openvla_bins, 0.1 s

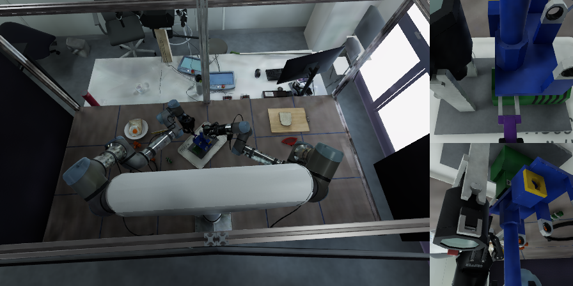R -62 -80 1573, -86 9 50, -15 90 -41, 35. L -181 -83 1737, 38 64 67, -62 71 -32, 13. Camera 1651, 0 -42 -91

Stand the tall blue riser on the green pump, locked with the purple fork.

128 128 128 128 128 128 102 128 128 128 128 128 128 0
